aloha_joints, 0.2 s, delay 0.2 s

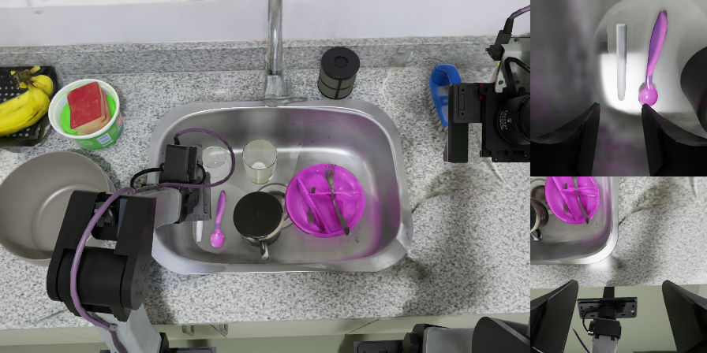R joints -12 85 110 -88 -4 -9, 272 -279 469, 45 -2 -89, -3 -100 1, 87. L joints -8 107 44 -2 -2 -6, 327 188 107, 42 -1 -91, -3 -100 0, 43. Camera -4 37 1024, 41 -1 -91, -3 -100 0
[-0.137, 1.876, 0.762, -0.031, -0.042, -0.105, 0.50, -0.205, 1.491, 1.913, -1.529, -0.076, -0.161, 1.00]

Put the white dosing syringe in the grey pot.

[-0.147, 2.013, 0.745, 0.163, -0.066, -0.124, 0.48, -0.205, 1.491, 1.913, -1.529, -0.076, -0.161, 1.00]
